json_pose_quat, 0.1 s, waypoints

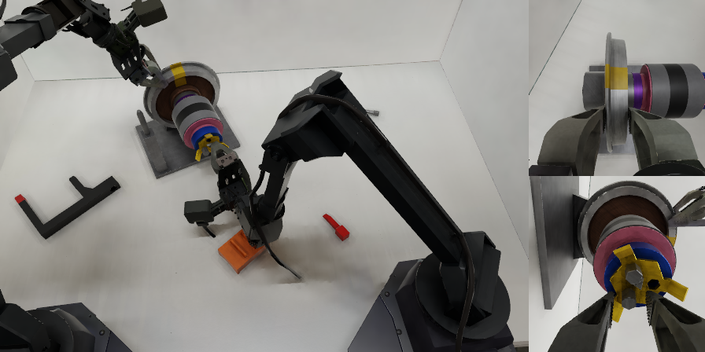R 370 25 102, 95 31 1, -4 9 100, 25. L 516 125 182, 14 -47 -87, -95 -30 1, 23. Camera -119 -3 715, 56 -8 -83, -15 -99 -1
{"right": {"position": [0.370, 0.025, 0.102], "rotation": [0.445, 0.386, 0.589, 0.553], "gripper": 0.025}, "left": {"position": [0.516, 0.125, 0.182], "rotation": [0.153, 0.780, -0.572, 0.201], "gripper": 0.023}}

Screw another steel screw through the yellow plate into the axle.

{"right": {"rotation": [0.447, 0.382, 0.593, 0.551], "gripper": 0.000}, "left": {"rotation": [0.152, 0.778, -0.575, 0.202], "gripper": 0.001}}
